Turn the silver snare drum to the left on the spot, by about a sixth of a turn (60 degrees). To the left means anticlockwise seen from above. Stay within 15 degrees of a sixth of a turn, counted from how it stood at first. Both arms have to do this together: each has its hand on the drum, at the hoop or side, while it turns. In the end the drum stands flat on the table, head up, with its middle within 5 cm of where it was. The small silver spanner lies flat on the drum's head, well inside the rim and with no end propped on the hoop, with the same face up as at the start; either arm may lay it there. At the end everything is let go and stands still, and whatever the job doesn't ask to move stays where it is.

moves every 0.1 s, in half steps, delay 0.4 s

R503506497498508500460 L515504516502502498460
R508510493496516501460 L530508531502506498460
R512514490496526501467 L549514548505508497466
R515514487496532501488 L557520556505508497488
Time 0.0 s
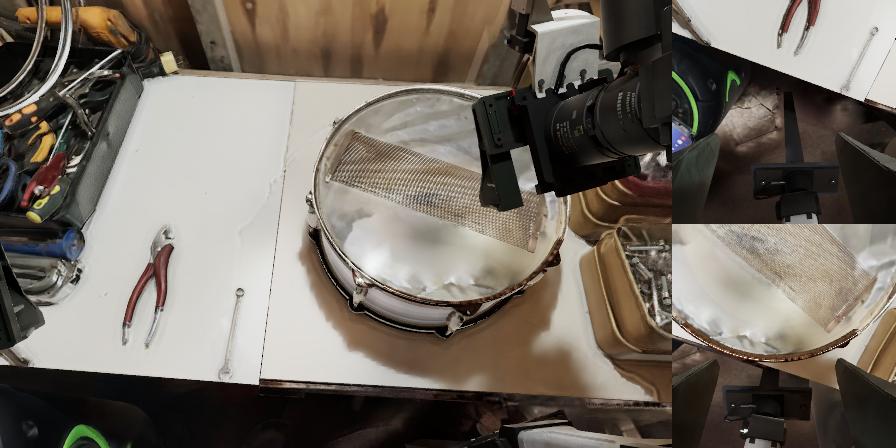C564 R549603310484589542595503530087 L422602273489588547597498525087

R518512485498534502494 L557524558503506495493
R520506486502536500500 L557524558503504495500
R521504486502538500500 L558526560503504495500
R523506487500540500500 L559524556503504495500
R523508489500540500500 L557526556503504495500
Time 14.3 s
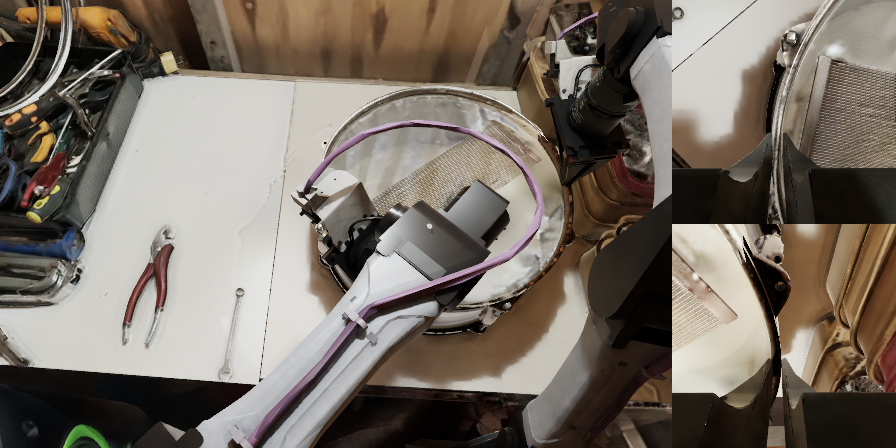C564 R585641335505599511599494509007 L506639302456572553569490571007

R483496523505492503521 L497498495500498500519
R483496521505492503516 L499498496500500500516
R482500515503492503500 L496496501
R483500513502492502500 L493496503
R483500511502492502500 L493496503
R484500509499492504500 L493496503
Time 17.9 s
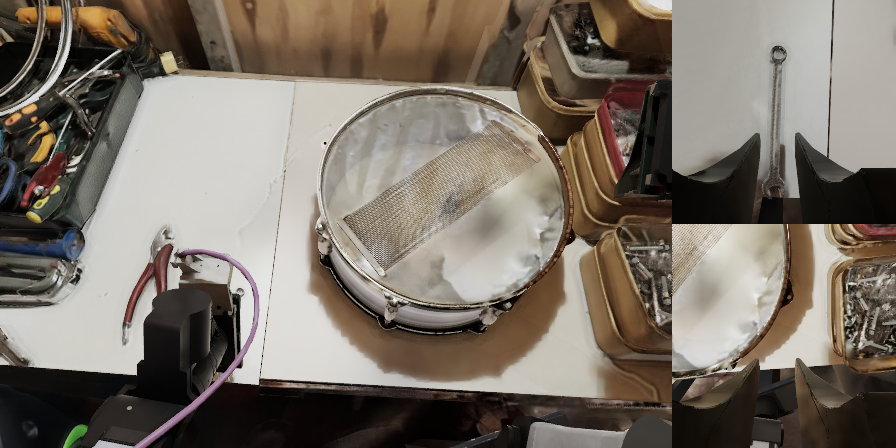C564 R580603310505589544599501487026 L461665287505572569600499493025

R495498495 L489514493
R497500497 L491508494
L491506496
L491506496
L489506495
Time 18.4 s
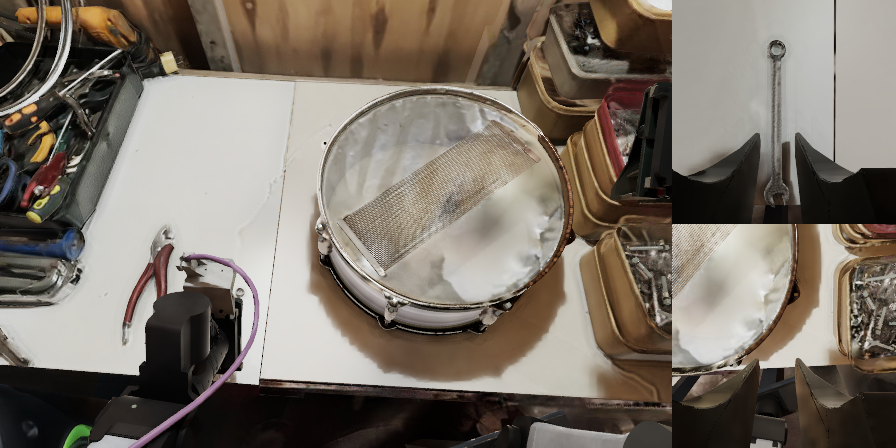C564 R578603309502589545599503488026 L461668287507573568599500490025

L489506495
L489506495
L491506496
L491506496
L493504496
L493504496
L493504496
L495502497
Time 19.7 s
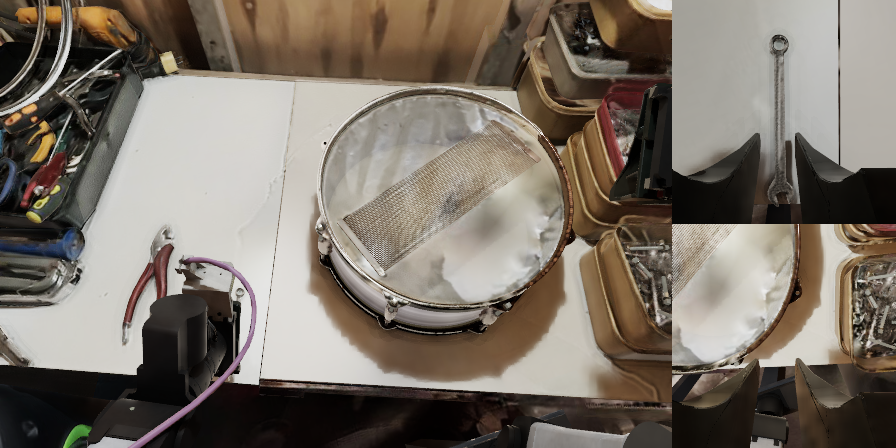C564 R578603309502589545599504488026 L460669286508573568599500489025

L498518498
L498518500
L498516500
L498518498
L498518498
L497516495
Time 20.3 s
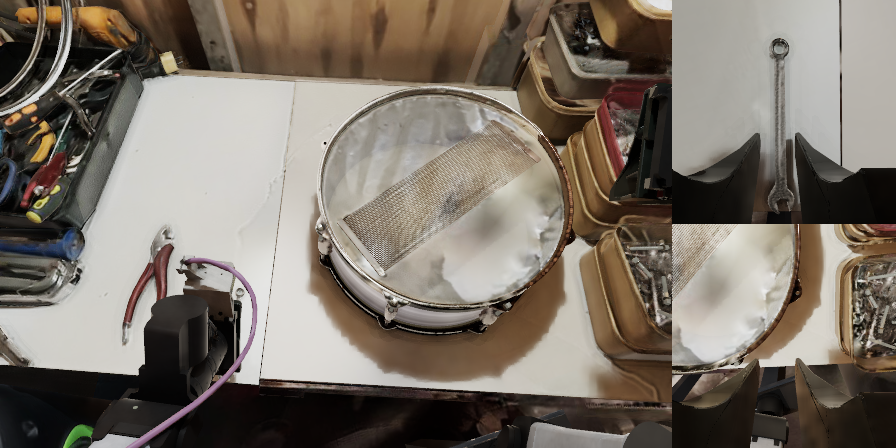C564 R578603309502589545599504488026 L460671287508572569599500489025

L497518495
L497518497
L497516497
L497518495
L498524491
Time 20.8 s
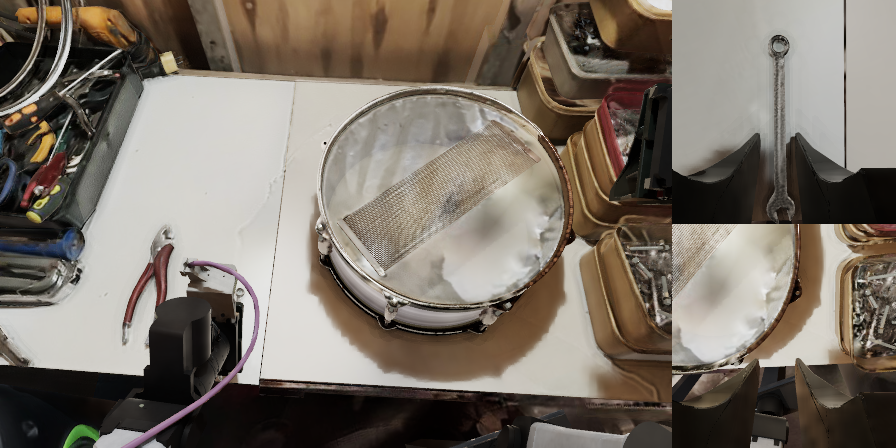C564 R578603309502589545599504488026 L460674288508572568599500489025

L500500500500500500500
L500500500500500500500
hold
hold
L500502498500500500474
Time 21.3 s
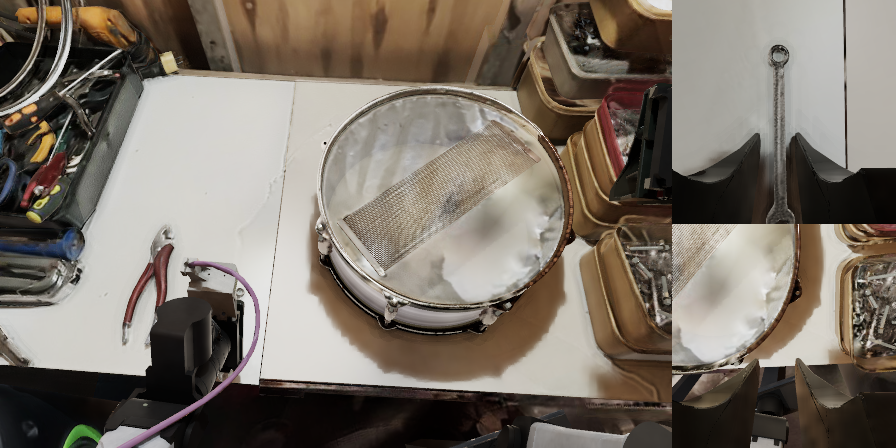C564 R578603309502589545599504488026 L461674289508570571599500489025

L500502498500500500474
L498502498500500500489
L498502498500500500492
L498502498500500500492
L500502498500500500492
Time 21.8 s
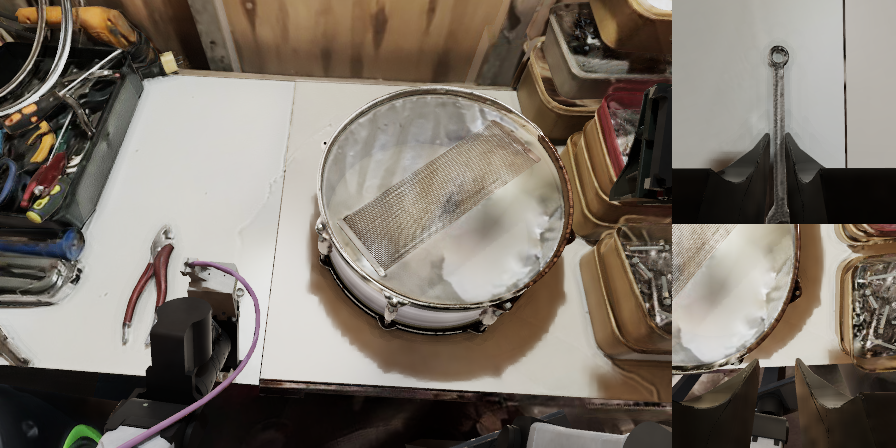C564 R578603309502589545599504488026 L461674289508570571599500489009

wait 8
L504486501
L507472504
L516436512
L527402526
L543362546513498499492
L552336563519496498492
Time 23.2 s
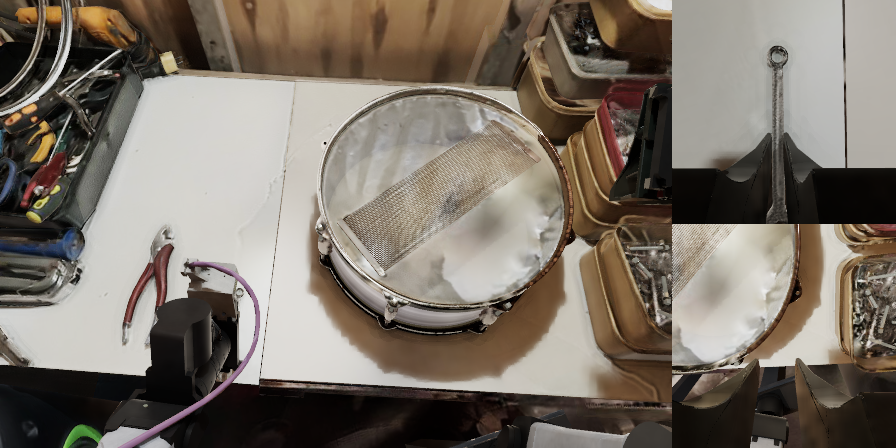C564 R578603309502589545599504488026 L460674289508571570599500489008

L535372555519492496492
L538378551517492496492
L546378543511494498492
L571360557515506497492
L581360567515514495492
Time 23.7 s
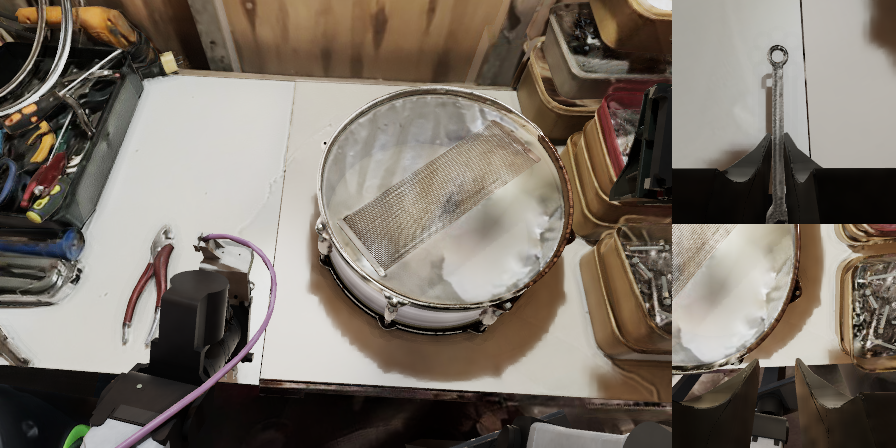C564 R578603309502589545599504488026 L468660290510575565599500484008

L590384563511520496492
L603398564509524498492
L600422555507524497492
L593440552507522497492
L587452544507522497492
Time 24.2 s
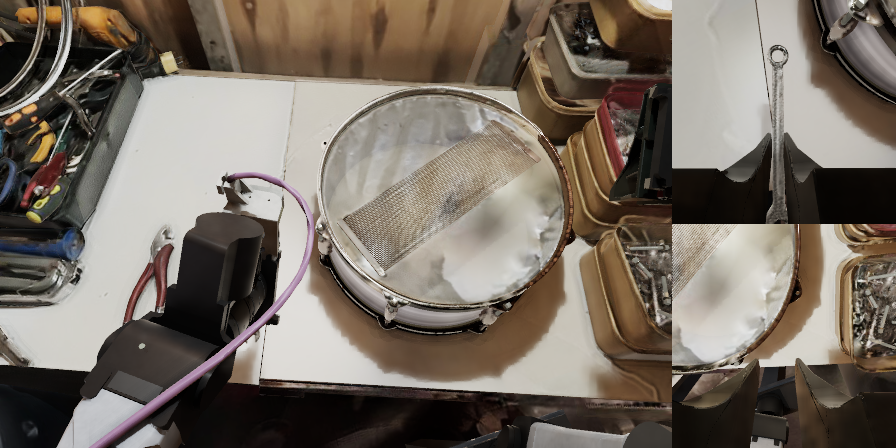C564 R578603309502589545599504488026 L478640297514573567598500480008

L562460532507516497492
L565466531507516497492
L572470535506518499492
L587472542504522499492
L567478529504518499492
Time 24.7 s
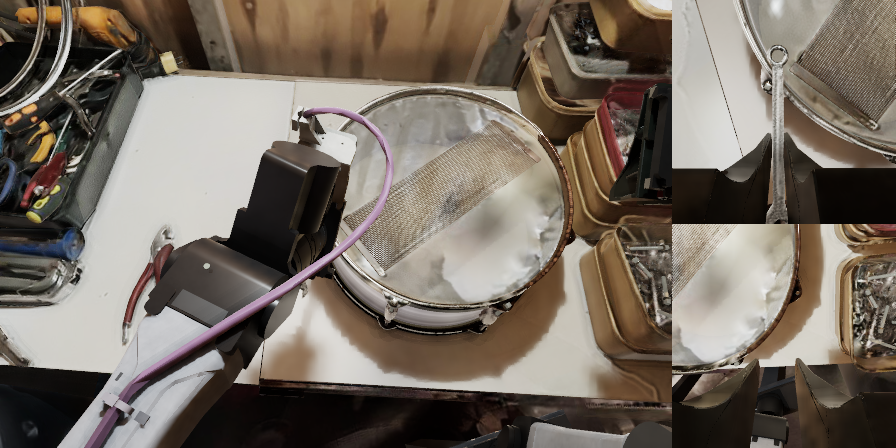C564 R578603309502589545599504488026 L497629308524572565594500465008

L567480531505518497492
L572478535507518497492
L589480540507522495492
L568486525505518497492
L566496525505518497492
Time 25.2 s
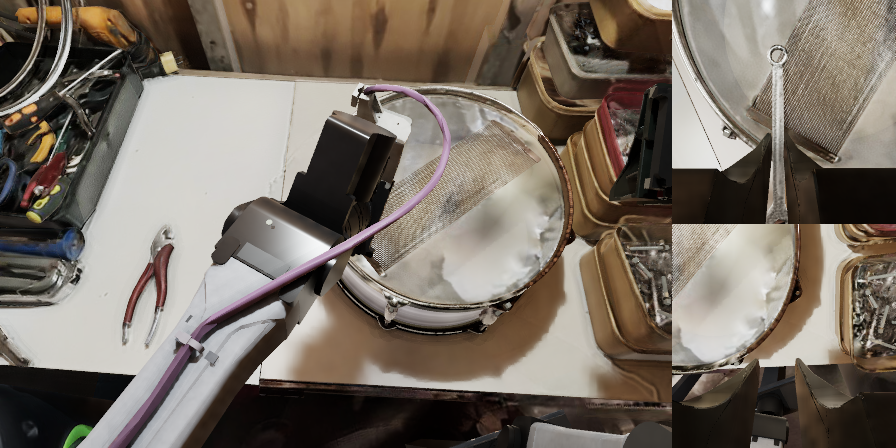C564 R578603309502589545599504488026 L510628314530573561590500456008

L567496529505516497492
L575500533505516497492
L566504525504516499492
L551506518504512499492
L540502515505508497492
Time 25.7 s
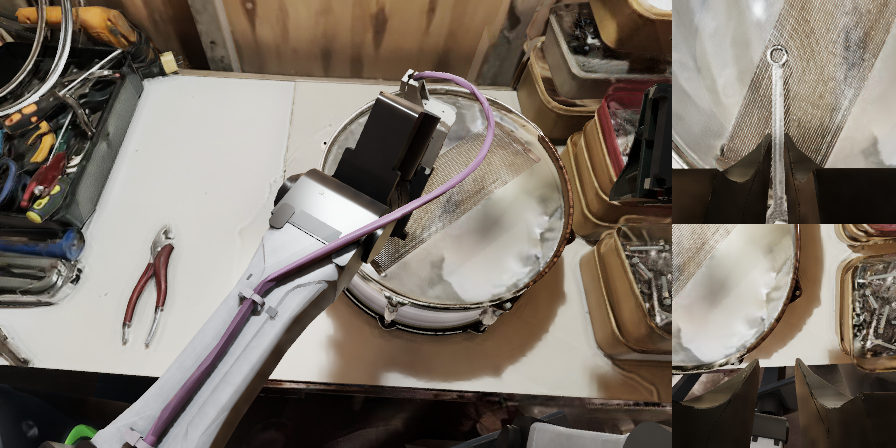C564 R578603309502589545599504488026 L522630320537572559585499447008

L534500514505504497492
L533496516507504495492
L532494513507502495492
L528492512507502495492
L524492512507502497492
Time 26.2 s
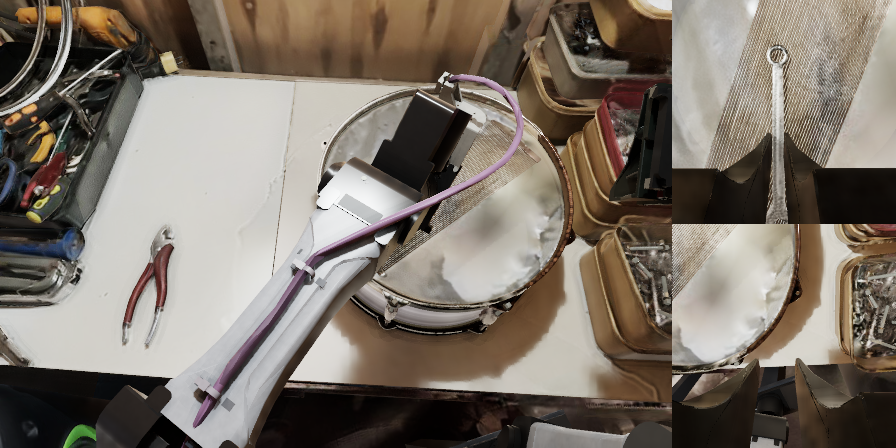C564 R578603309502589545599504488026 L531636324540573555581499442008

L520496511505500497492
L520500511505500497492
L519498508
L515498505
L513498505
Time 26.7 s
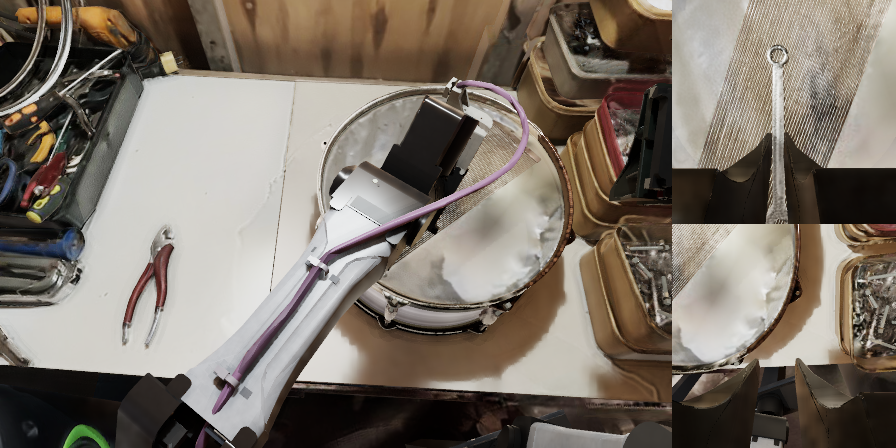C564 R578603309502589545599504488026 L534639325541573555581499441008

L513498505
L511498505
L511498505
L511498505
L511498505
L511498505
L509498504
L505498503
hold
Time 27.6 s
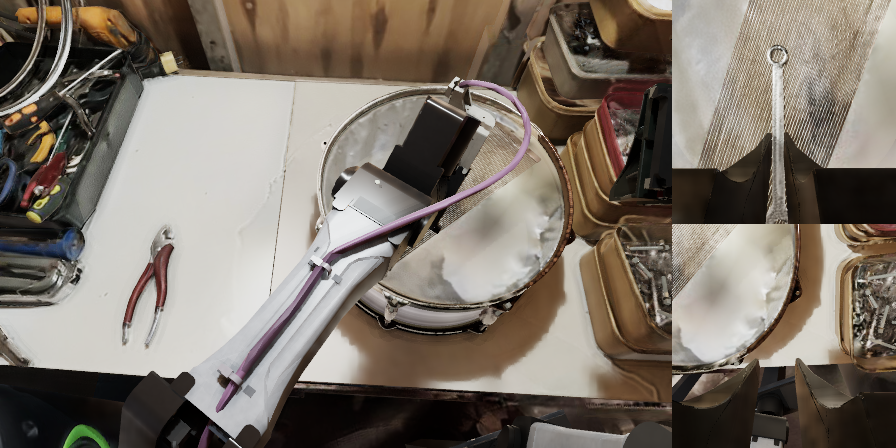C564 R578603309502589545599504488026 L535639326542571556581499441008

hold
hold
hold
hold
hold
L498498500500500500518
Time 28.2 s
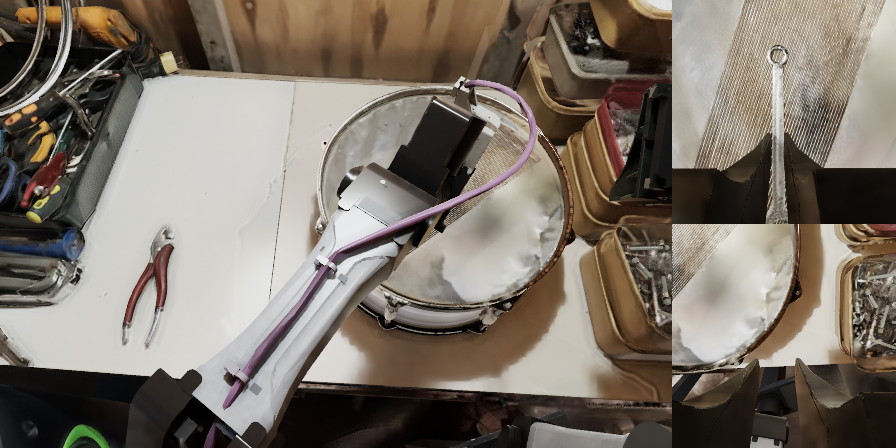C564 R578603309502589545599504488026 L537639326542571556580499440008

L498498500500500500518
L498498500500500500515
hold
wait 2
L495476497
L491452496
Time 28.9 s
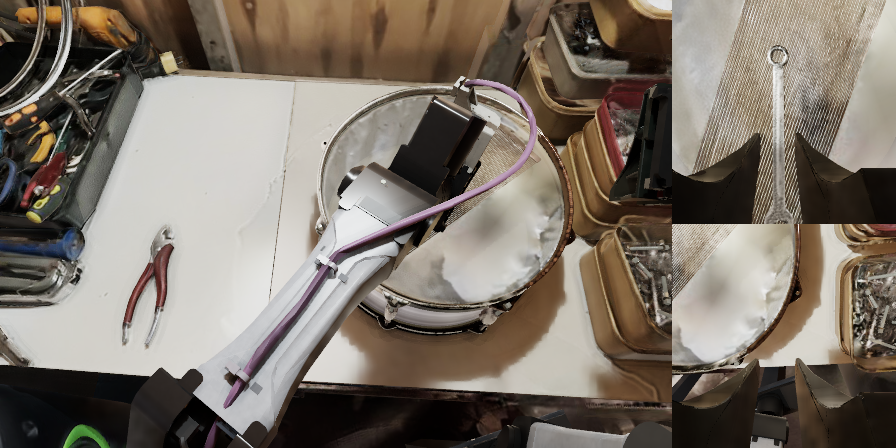C564 R578603309502589545599504488026 L537639326542571556580499440025

L464420486
L441400479
L423404467
L413392468512502492500
L411402460512504494500
L436434465507506497500
L438458464504506499500
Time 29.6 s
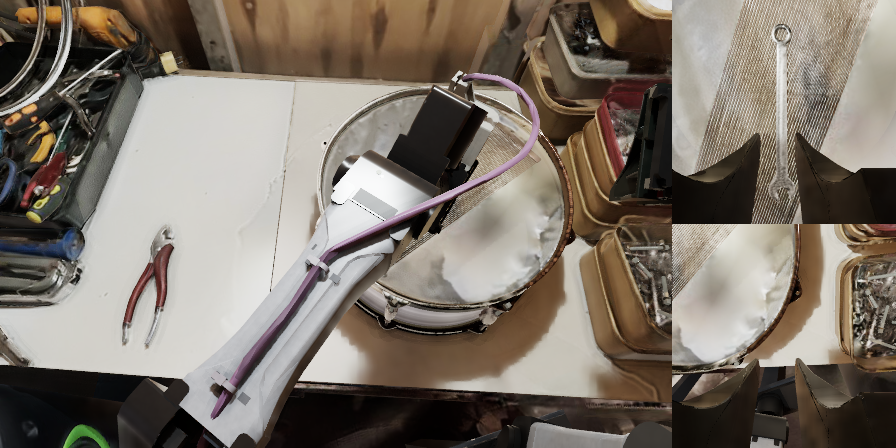C564 R578603309502589545599504488026 L534635323540575553581499441025

L435476461502506500500
L431472462
L440458468507506497500
L455458472507506497500
L461468473506508499500
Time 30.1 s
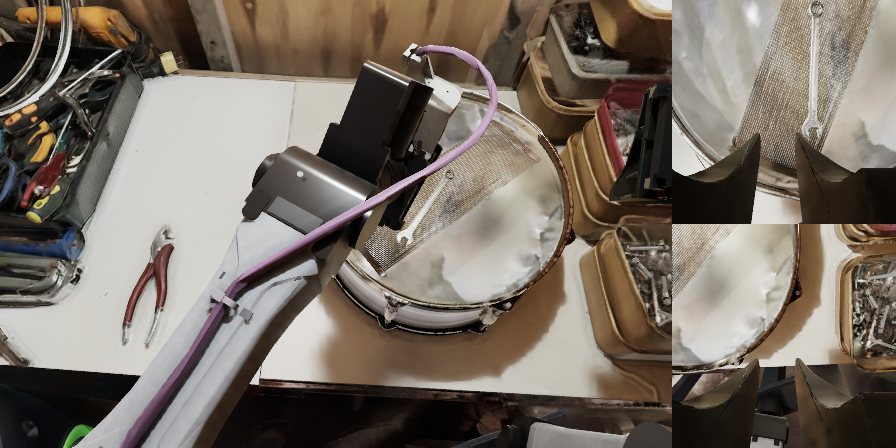C564 R578603309502589545599504488026 L519622318541572556582499442025

L465478474504506499500
L464482476502506500500
L468478477504506499500
L470478477504506499500
L471478475504506499500
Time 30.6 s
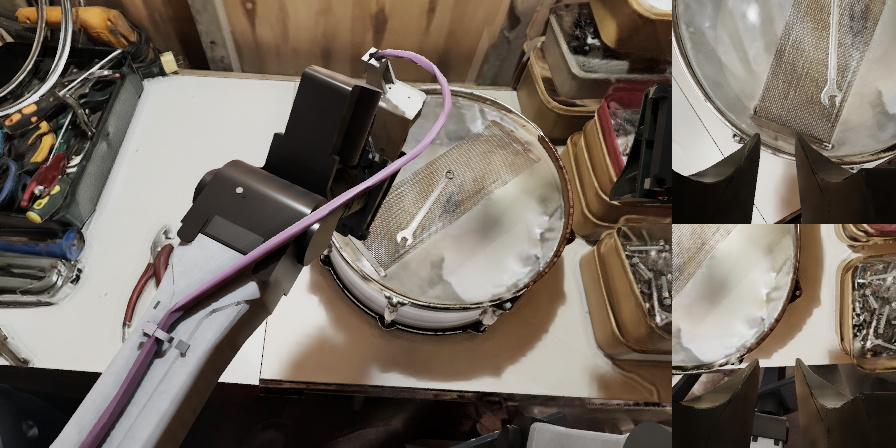C564 R578603309502589545599504488026 L510619314541572557582499443025

L472476477504506499500
L474478480504506499500
L480480481504504499500
L484484482
L485484482
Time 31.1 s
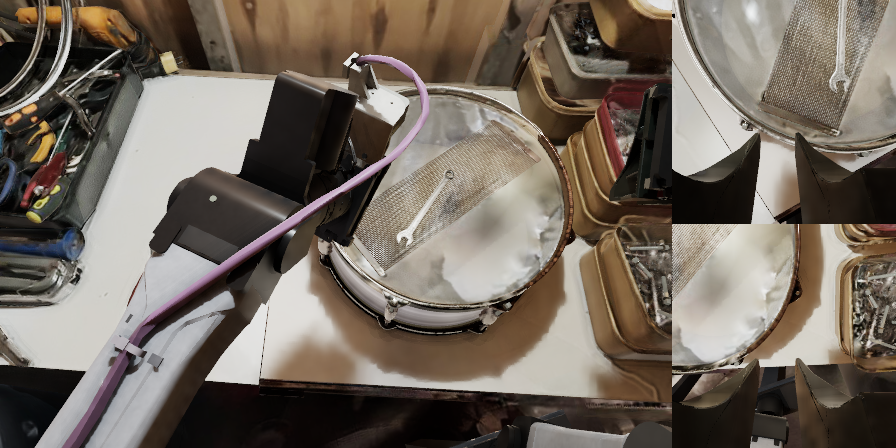C564 R578603309502589545599504488026 L506618312541572556582499442025

L487484483
L487484483
L487482483
L487482483
L487480483504504499500
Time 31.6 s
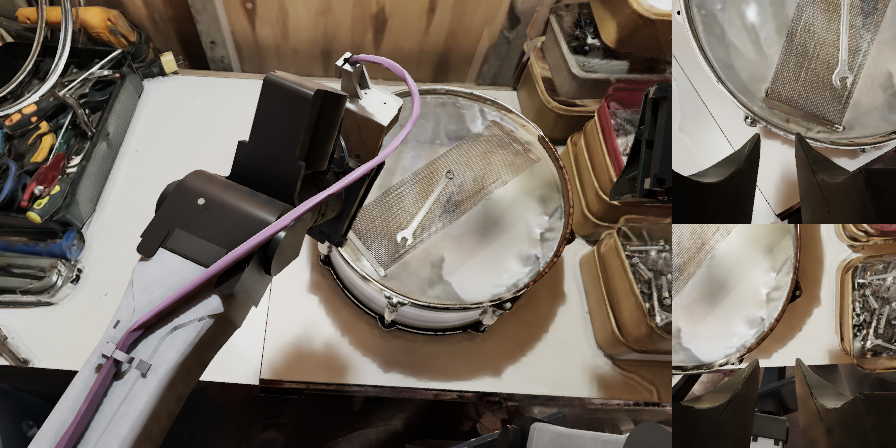C564 R578603309502589545599504488026 L505618312541572556582499442025

L487480483504504499500
L487480485504504499500
L487482485
L487480485504504499500
L487480483
L487480483504504499500
L487482485
L487480485504504499500
L487480483504504499500
L487480485504504499500
L487480485504504499500
L487482485504504499500
L487480485504504499500
L487480485
L487482483504504499500
L487480485504504499500
L487480485504504499500
L487480485504504499500
L487480485504504499500
L487480485504504499500
L489484485
L494492490
L499502496
L498508498
L498508500
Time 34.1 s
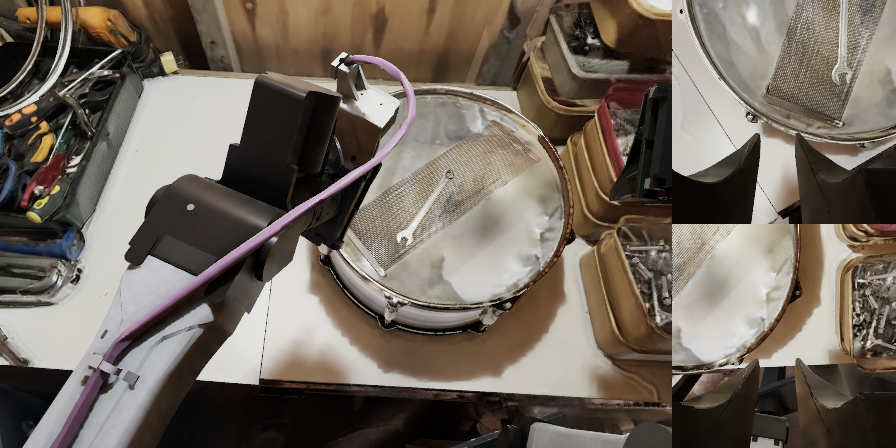C564 R578603309502589545599504488026 L504616311542571557581499442025

L498508500
L498508500
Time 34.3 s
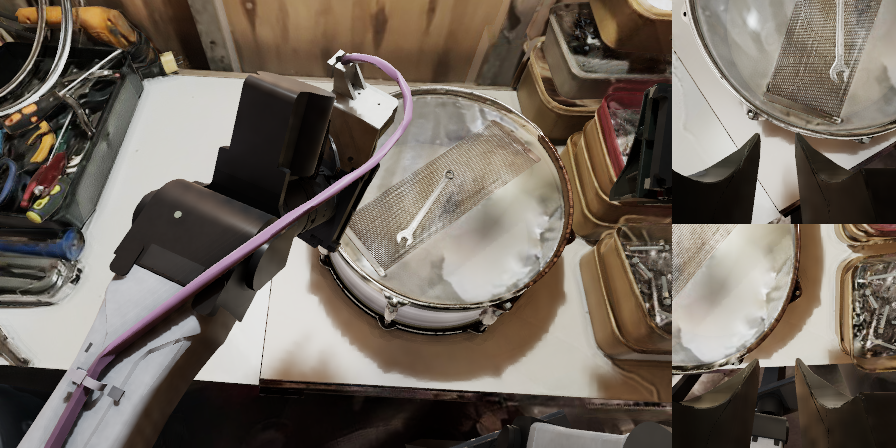C564 R578603309502589545599504488026 L503614310543570558581500441025

done
